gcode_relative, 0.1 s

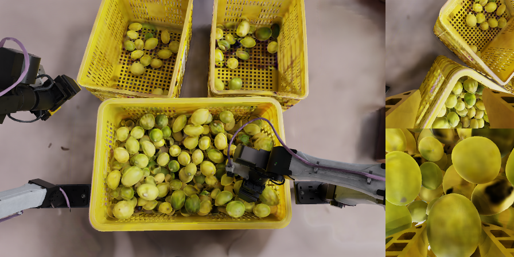R 15 -177 239, -45 23 -86, 76 -42 -51, 50. L 279 361 423, 34 -13 -93, 53 -79 30, 69. Camera 43 10 1070, 22 -1 -98, -1 -100 1

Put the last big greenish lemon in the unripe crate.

T1 G91 G1 X7.2 Y-0.9 Z18.1 A0.7 B-0.1 C0.2 S43.9
T2 G91 G1 X0.0 Y0.0 Z0.0 A0.0 B0.0 C0.0 S69.1
